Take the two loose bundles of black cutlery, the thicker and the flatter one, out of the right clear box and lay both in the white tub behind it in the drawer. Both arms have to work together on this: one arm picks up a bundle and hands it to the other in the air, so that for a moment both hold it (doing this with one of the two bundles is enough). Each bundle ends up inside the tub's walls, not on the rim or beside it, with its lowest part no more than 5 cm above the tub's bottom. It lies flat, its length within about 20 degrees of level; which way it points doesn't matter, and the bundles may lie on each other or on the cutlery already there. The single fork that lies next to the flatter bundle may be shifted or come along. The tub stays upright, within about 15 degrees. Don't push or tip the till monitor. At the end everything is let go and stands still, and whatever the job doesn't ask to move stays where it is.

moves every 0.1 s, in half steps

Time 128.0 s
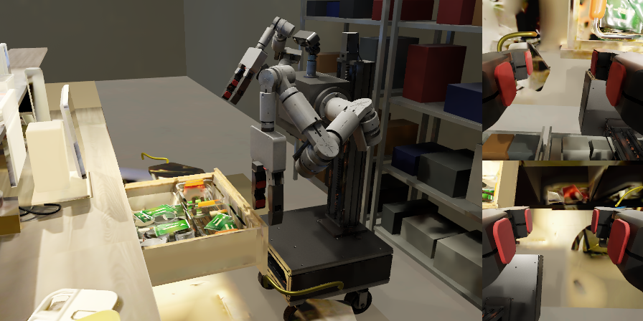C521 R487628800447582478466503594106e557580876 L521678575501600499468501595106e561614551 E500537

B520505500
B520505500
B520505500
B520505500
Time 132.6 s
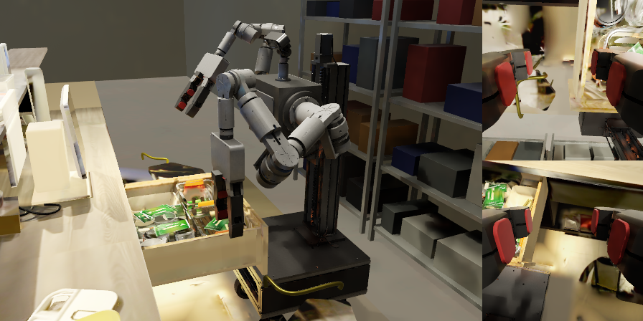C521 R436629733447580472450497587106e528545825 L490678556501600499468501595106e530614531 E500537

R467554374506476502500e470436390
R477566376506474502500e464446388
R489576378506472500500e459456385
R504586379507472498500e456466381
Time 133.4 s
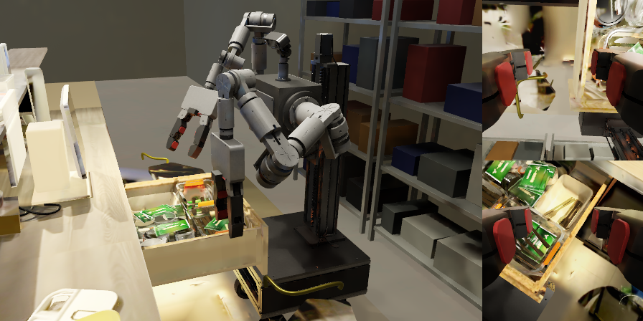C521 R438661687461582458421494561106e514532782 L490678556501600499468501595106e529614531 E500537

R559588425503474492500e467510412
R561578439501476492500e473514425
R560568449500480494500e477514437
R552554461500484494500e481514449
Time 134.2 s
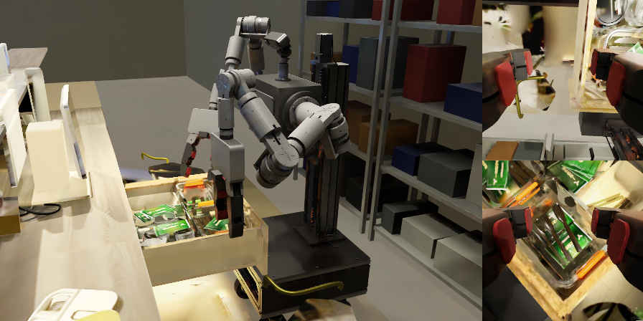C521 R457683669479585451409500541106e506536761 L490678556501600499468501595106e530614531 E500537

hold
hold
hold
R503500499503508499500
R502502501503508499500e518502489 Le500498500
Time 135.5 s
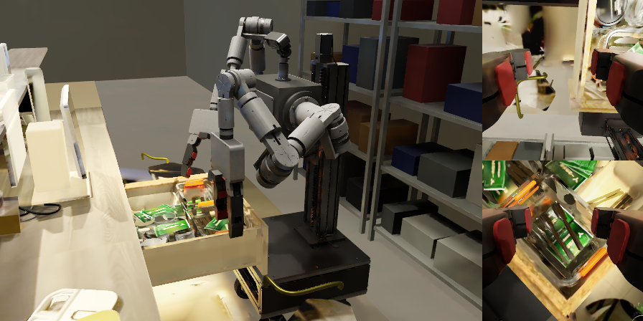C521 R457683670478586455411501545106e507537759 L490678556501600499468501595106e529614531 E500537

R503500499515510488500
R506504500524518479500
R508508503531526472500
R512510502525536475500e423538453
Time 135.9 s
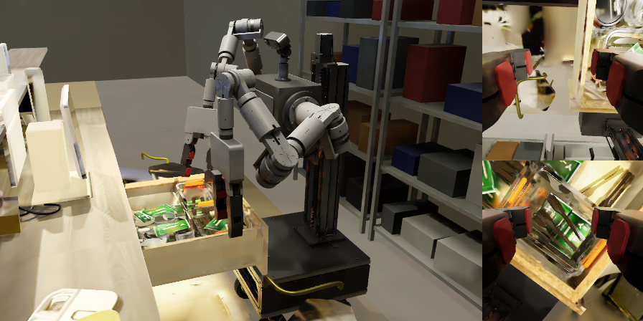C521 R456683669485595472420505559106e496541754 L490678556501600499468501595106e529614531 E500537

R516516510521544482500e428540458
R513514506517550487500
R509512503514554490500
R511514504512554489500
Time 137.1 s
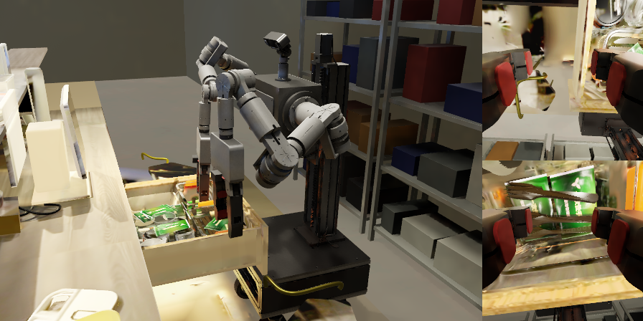C521 R461708671495600499485501599106e463575738 L490678556501600499468501595106e529614531 E500537

R506528502
R502510501
hold
R504498501
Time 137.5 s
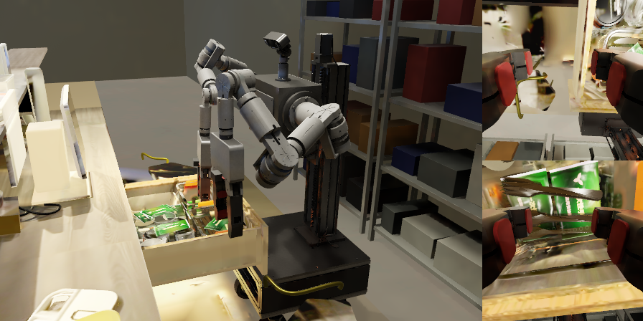C521 R461711671495600498484501599106e461578738 L490678556501600499468501595106e529614531 E500537

R504498501
R504500501
hold
R502500501
R500502500
hold
R500502500e485526501
R500504500e480532502
R499506502
R500500500
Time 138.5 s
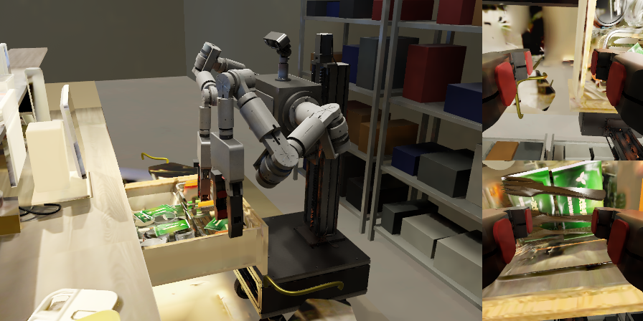C521 R461711670495600498484502599106e458582738 L490678556501600499468501595106e529614531 E500537

R500500500
R500500500
R500496500
R500494500
hold
R501502503
R501506503
R506502502
R513500505e490516503
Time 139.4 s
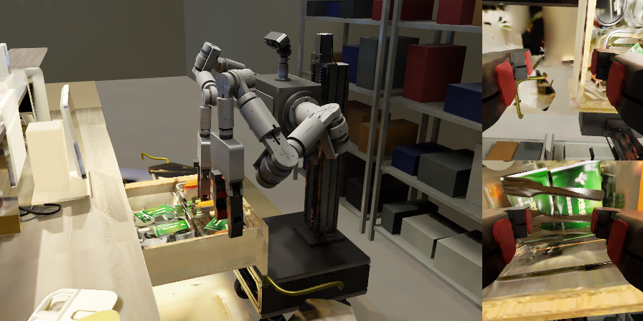C521 R461711670495600498484501599106e458582738 L490678556501600499468501595106e529614531 E500537

R515500505e489520502
R517500506
R511494504
R504490501
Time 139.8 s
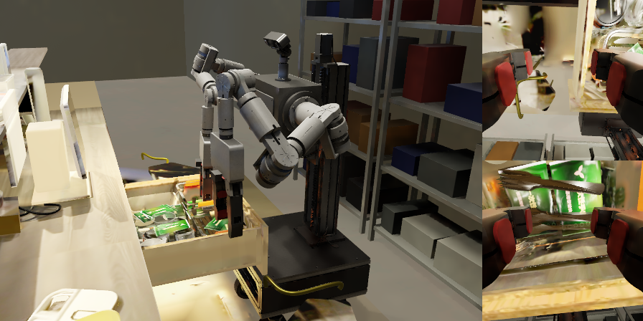C521 R464711671495600498484501599106e456583739 L490678556501600499468501595106e529614531 E500537

R500468500e494502504
R500450500e496496507
R496422501499496504500
R496400501500490506500
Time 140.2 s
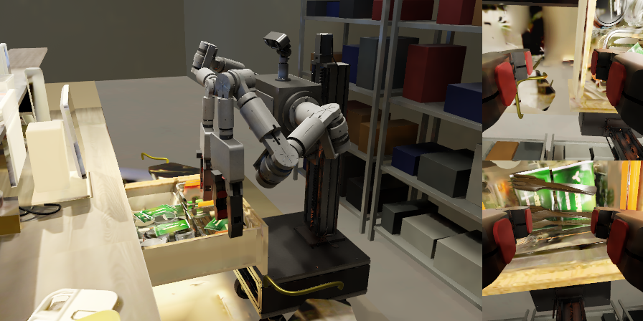C521 R464699671494600498482501598106e456580741 L490678556501600499468501595106e529614531 E500537

R488424498495470513500
R484456499494456519500
R482474498488448521500
R480480495487444521500
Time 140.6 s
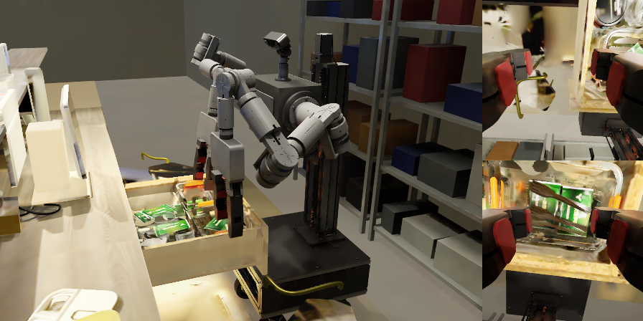C521 R461690672483598489451502587106e456572748 L490678556501600499468501595106e529614531 E500537

R478482497485444520500
R478482497483444519500
R480480495480446516500
R480480495478446514500
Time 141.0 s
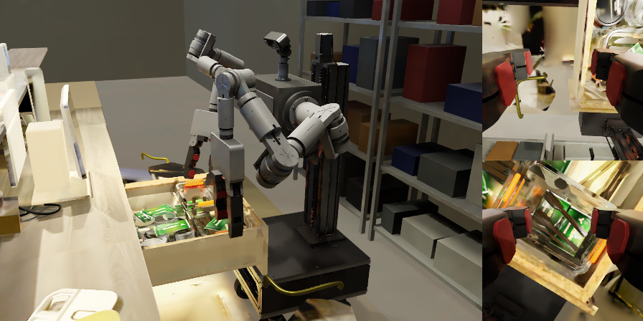C521 R457686670479592468420503560106e449570765 L490678556501600499468501595106e529614531 E500537

R482486496482460509500
R488492498488474504500e487498568
R496494499495488502500e501488534
R500496500
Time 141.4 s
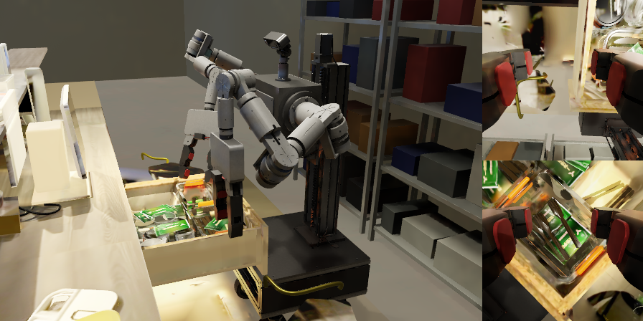C521 R454685670482589458411504546106e446571777 L490678556501600499468501595106e529614531 E500537

hold
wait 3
R499504502499498502460
R499512504501498504460
R498522506502500507500
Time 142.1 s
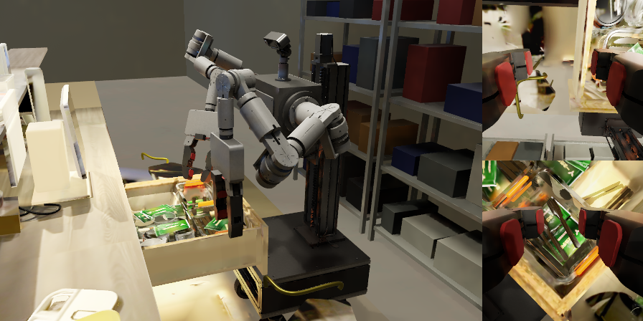C521 R454686671480589458411501546063e446570776 L490678556501600499468501595106e529614531 E500537

R499530508501498509484
R499534510502498511494e517482470
R497534509502498513517e533460460
R495536502502498511500
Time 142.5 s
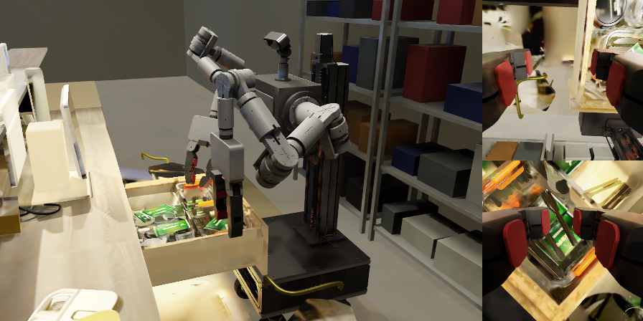C521 R454693673475588459411495545050e450566771 L490678556500600499468501595106e529614531 E500537

R494540500501498509507e517492455
R491550490500498506500
R484556480501498504507
R487544481
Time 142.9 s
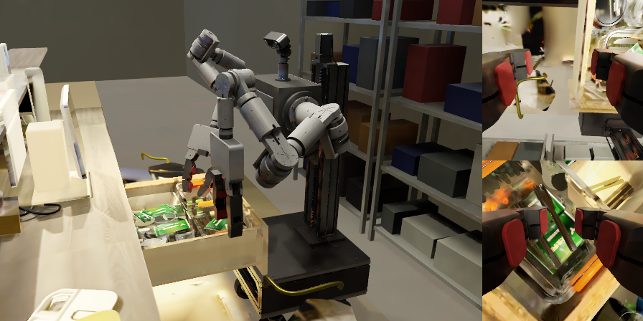C521 R451703671470587460411490544048e451569762 L490678556500600499468501595106e529614531 E500537

R494532487
R498516493501500498513
R499506496
hold
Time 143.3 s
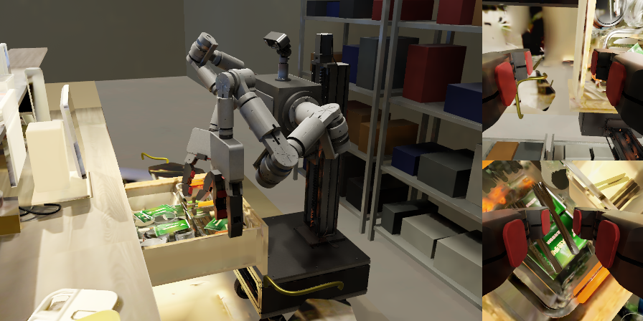C521 R451706669471587460411490544053e450571760 L490678556500600499468501595106e529614531 E500537

R500502500500500500507
hold
R500500500500500500511
hold
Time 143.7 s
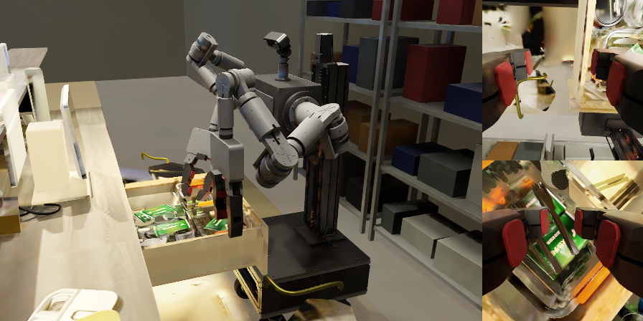C521 R451706669471587460411490544049e450571760 L490678556500600499468501595106e529614531 E500537

hold
R500502500500500500511
hold
R500500500500500500506
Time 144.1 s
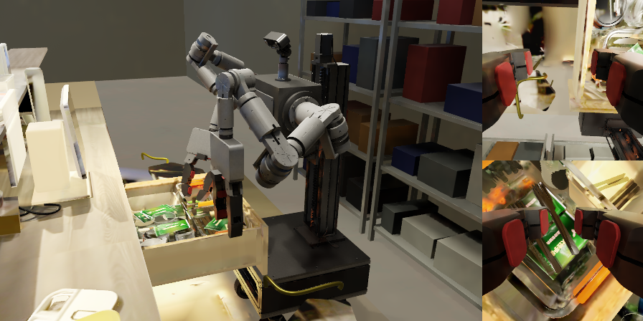C521 R451706669471587460411490544056e450571760 L490678556500600499468501595106e529614531 E500537

hold
hold
R500502500500500500512
hold
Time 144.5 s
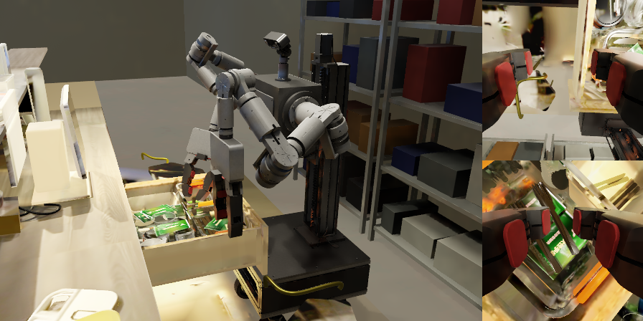C521 R451706669471587460411490544049e450571760 L490678556500600499468501595106e529614531 E500537

hold
R500502500500500500506
hold
R500502500500500500509
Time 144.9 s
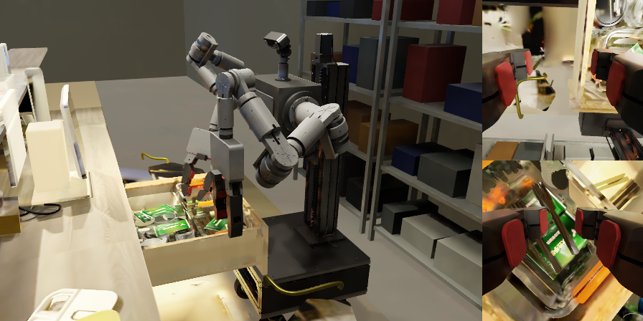C521 R451706669471587460411490544056e450571760 L490678556500600499468501595106e529614531 E500537

hold
hold
R500500500500500500510
R500500500
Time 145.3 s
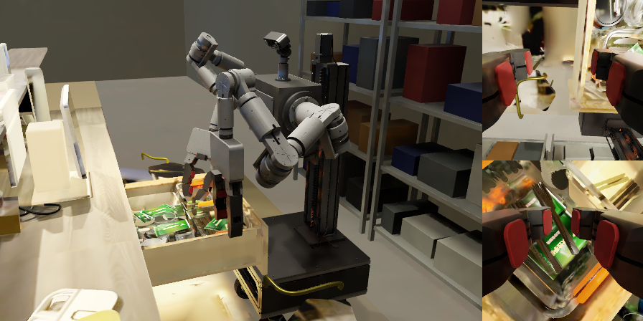C521 R451706669471587460411490544050e450571760 L490678556500600499468501595106e529614531 E500537

R500502500500500500507
hold
hold
R500504500500500500513
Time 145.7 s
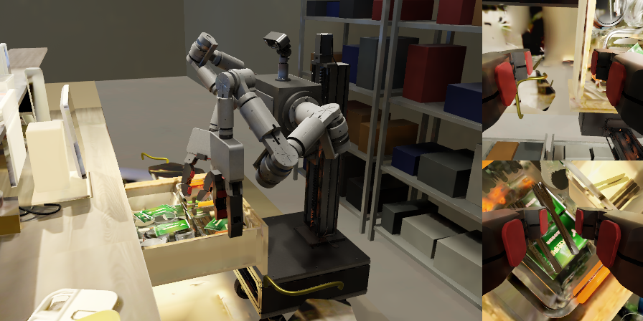C521 R451706669471587460411490544052e450572760 L490678556500600499468501595106e529614531 E500537

R500506500
R499512497500500500505
R499516497
R499514497
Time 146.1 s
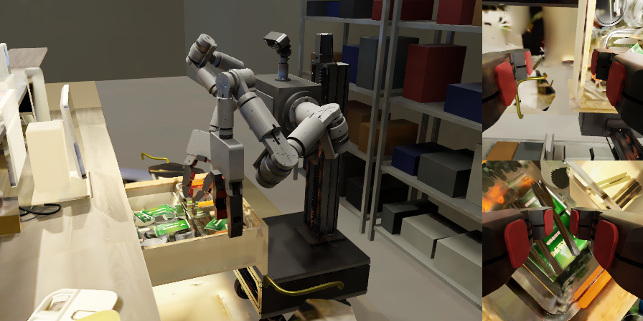C521 R450708669471587460411490544048e449573759 L490678556500600499468501595106e529614531 E500537

R498510499500500500509
R500510500
R500510500
R500510500500500500511
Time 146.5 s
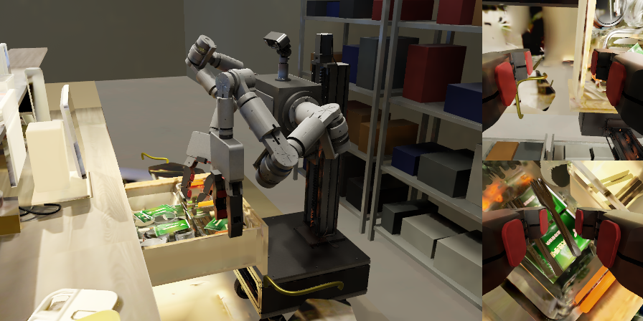C521 R450710669471587460411490544051e449574758 L490678556500600499468501595106e529614531 E500537

R500510500
R500514500500500500507
R500516500
R500512500
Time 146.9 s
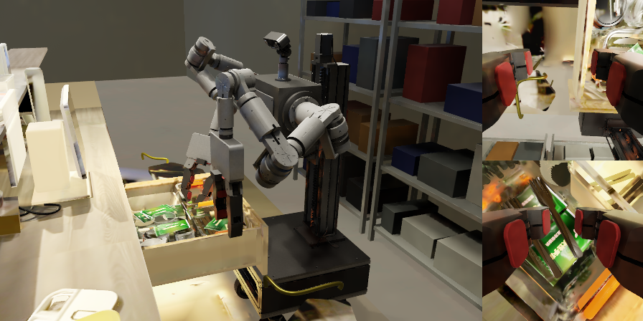C521 R450712668470587460411490544053e448576758 L490678556500600499468501595106e529614531 E500537

R500510500e491520501
R500508500e491518501
R502504501
hold
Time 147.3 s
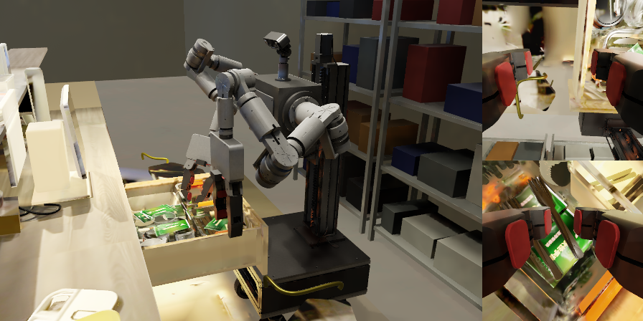C521 R450712668470586459411490545053e447578758 L490678556500600499468501595106e529614531 E500537

hold
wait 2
R499506502500500500460
R499508502500500500460
R502508501500502500483
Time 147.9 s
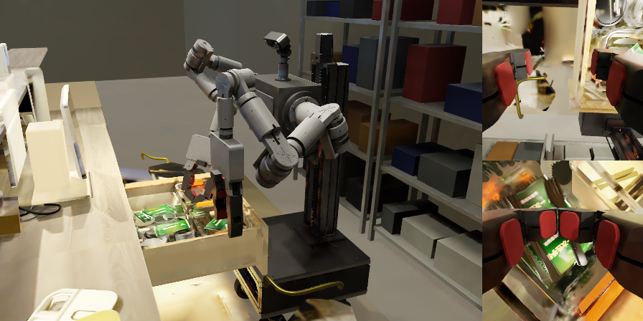C521 R450713668471587459411490544002e447579758 L490678556500600499468501595106e529614531 E500537

R500508500
R499506502
hold
hold
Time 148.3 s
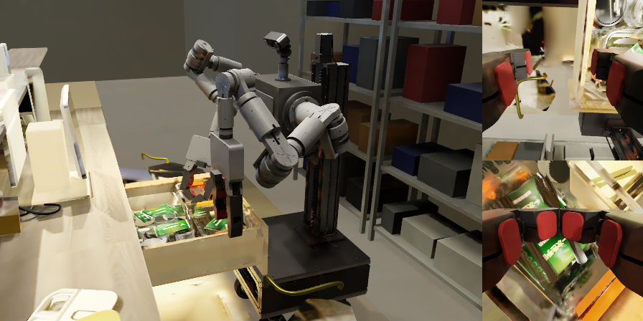C521 R449714669470587460411489544002e447580757 L490678556500600499468501595106e529614531 E500537

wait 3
R500492500
R500484500
R504482501
R506482500500502500499
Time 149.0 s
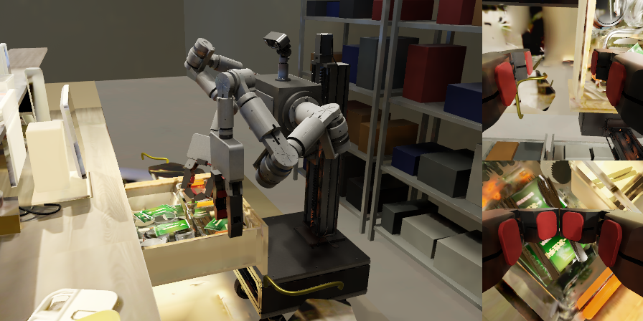C521 R451712669471587460411490544002e448577758 L490678556500600499468501595106e529614531 E500537

R514468503499504497499
R521452505500502494499
R525442508501500492499
R525436508499498489499
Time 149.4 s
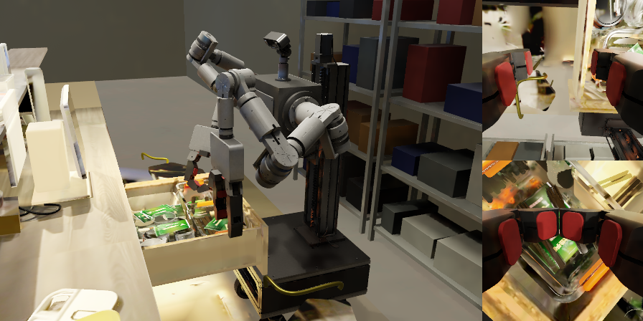C521 R455703670473588461411493545002e450570761 L490678556500600499468501595106e529614531 E500537

R518444504499498491540
R506450500498498493540
R499458497498500493540e515468537
R496462494498500493540e515470530
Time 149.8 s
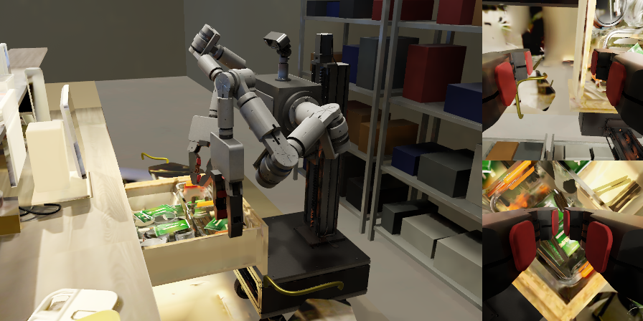C521 R457691670480589459410499543053e452563771 L490678556500600499468501595106e529614531 E500537

R494462494498500495540
R493464496498502495534
R495474496498502495531
R497482497497500497514
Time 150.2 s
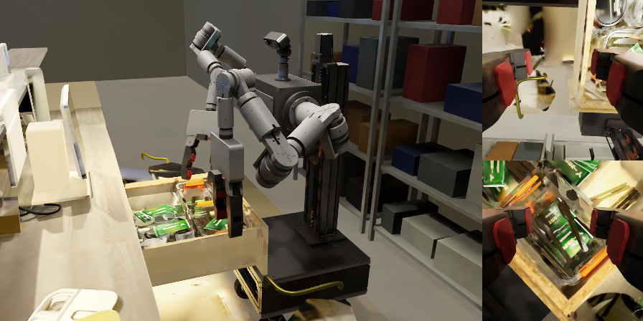C521 R457685668483589457410504543106e453561775 L490678556500600499468501595106e529614531 E500537

R498492499e508490507
Re511490499
hold
hold
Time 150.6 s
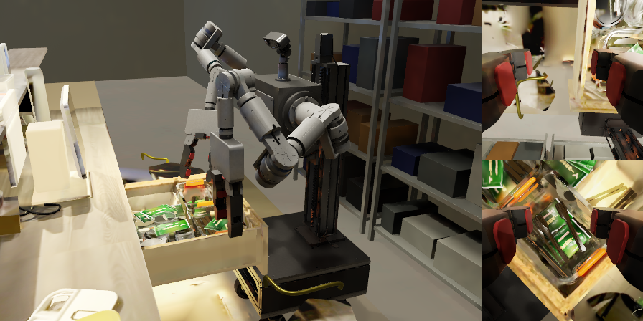C521 R456684669483589457410504544106e454559776 L490678556500600499468501595106e529614531 E500537

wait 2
R498502499504510499500
R494504498508518496500
R491508497513532494500
R488512498516546491500
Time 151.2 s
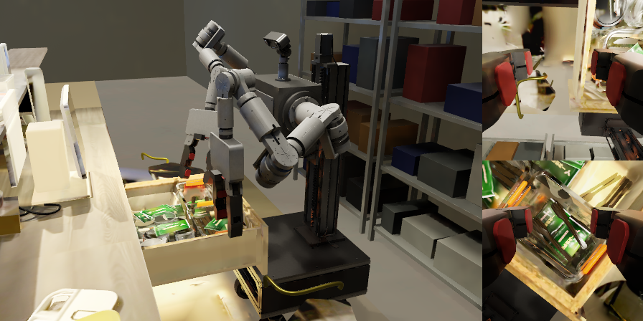C521 R454685668480592466420504560106e458559767 L490678556500600499468501595106e529614531 E500537

R490514499519550487500
R490514499517552487500e532516412
R490516499516552484500e524528422
R490516499514550484500
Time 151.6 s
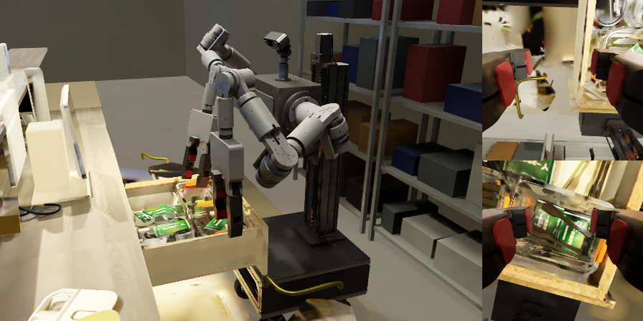C521 R451686666480597485448503585106e463562750 L490678556500600499468501595106e529614531 E500537

R490520499512548483500
R491522497510548482500
R498550499506532487500
R499576502504518493500e474562476
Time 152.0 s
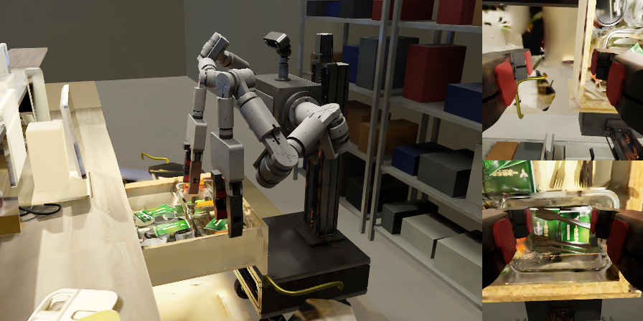C521 R449694666487599495474502597106e464572740 L490678556500600499468501595106e529614531 E500537

R502582501501506496500e468564487
R499578502
R501560503
R501540498
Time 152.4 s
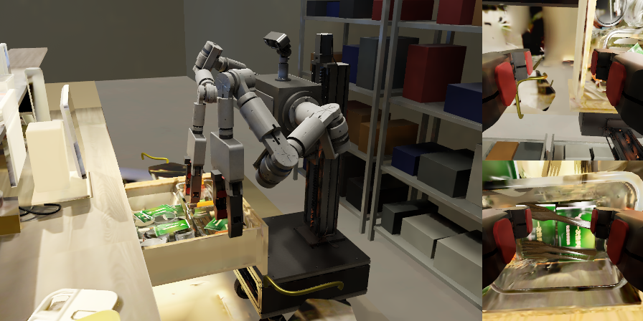C521 R449707667489599496476501597106e459580738 L490678556500600499468501595106e529614531 E500537

R500524500e486532497
R501514498e485534499
R510508501500506500500
R517504506500512500500
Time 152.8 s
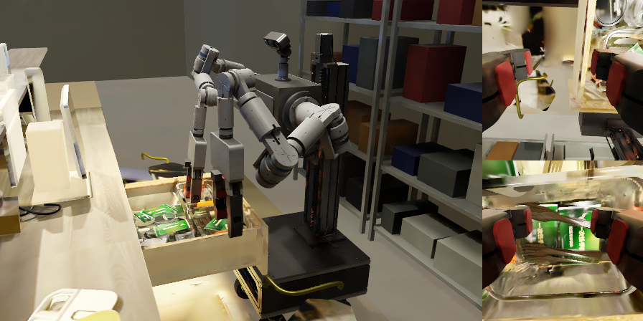C521 R449710666488599495477502597106e457585738 L490678556500600499468501595106e529614531 E500537

R521502507500514500500
R521500507500516500500e497516497
R511496504500508500500e492522497
R504492501
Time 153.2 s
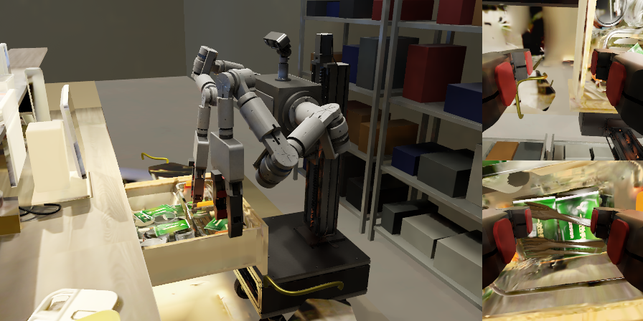C521 R453710667488599497486502599106e457586737 L490678556500600499468501595106e529614531 E500537

R500474500
R499458502
R499430502501498503500
R500408500501494503500e510468508
